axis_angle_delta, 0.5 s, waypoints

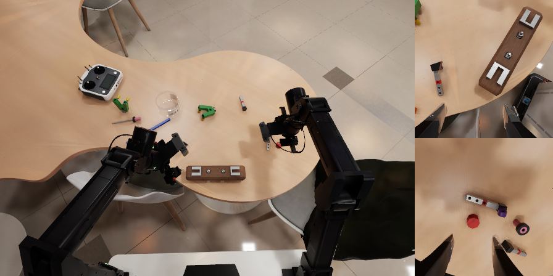R 466 -278 99, 14 8 -99, 99 8 14, 42. L 355 110 141, 28 -48 -83, -88 -47 -2, 65. Camera 48 6 877, 48 -1 -88, -3 -100 -1

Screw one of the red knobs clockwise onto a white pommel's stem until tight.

right position: 0.9 -1.9 -3.5; rotation: -0.28 0.33 0.90 20.8; gripper: 4.1
left position: 0.0 6.0 2.9; rotation: -0.19 -0.07 0.98 23.8; gripper: 6.6
